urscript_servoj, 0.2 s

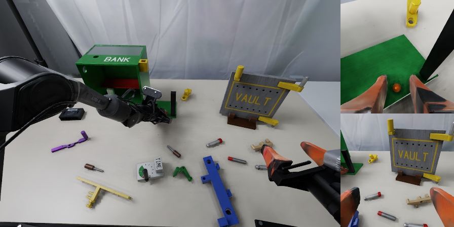R joints 5 0 0 -1 22 4, 176 -280 181, 96 9 -25, 7 -100 -6, 100. L joints -23 130 -67 11 -20 -11, 464 24 24, 68 -43 -60, -53 -85 0, 28. Camera -14 -12 481, 72 0 -70, 0 -100 0
servoj([0.0802, -0.0053, 0.0026, -0.0113, 0.3779, 0.0782]) # right
rq_move(0) # right
servoj([-0.4070, 2.2633, -1.1663, 0.1948, -0.3538, -0.1998]) # left
rq_move(183) # left

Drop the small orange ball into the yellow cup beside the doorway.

servoj([-0.4029, 2.2651, -1.1568, 0.1710, -0.3599, -0.1712]) # left
rq_move(185) # left
